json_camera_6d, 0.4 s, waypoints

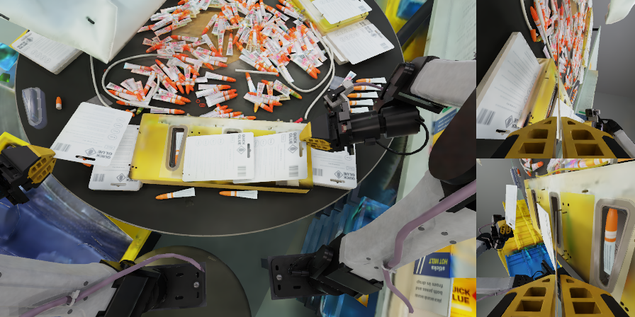R 142 -45 506, -90 13 41, 43 42 80, 2. L -360 -5 456, 56 -54 63, 27 -59 -76, 2. Camera 568, 3 -37 -93
{"right": {"position": [0.142, -0.045, 0.506], "rotation": [0.066, -0.897, 0.436, 0.428, 0.421, 0.800], "gripper": 0.002}, "left": {"position": [-0.360, -0.005, 0.456], "rotation": [-0.780, -0.598, 0.184, 0.275, -0.592, -0.757], "gripper": 0.002}}

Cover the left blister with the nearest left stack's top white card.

{"right": {"position": [0.156, -0.042, 0.516], "rotation": [0.045, -0.918, 0.393, 0.431, 0.373, 0.822], "gripper": 0.018}, "left": {"position": [-0.251, 0.006, 0.428], "rotation": [-0.795, -0.566, 0.217, 0.284, -0.664, -0.692], "gripper": 0.000}}
